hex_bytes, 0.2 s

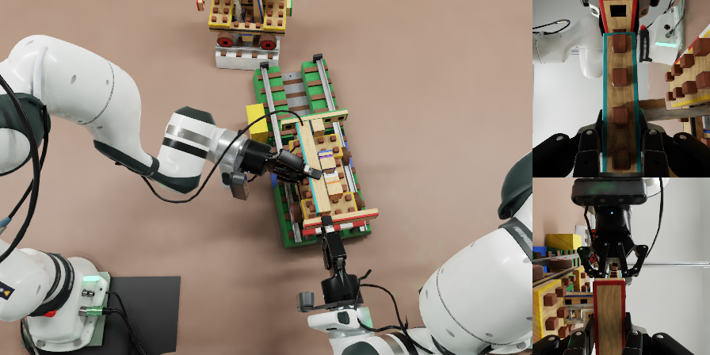R 122 819 202, -16 0 99, -1 -100 0, 32. L 103 822 309, 94 -2 -34, 2 100 -1, 32. Camera 1035, -1 94 35, 100 1 0

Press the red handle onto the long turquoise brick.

8057FF7FE800800800FF87F38007F08007F5807FFF
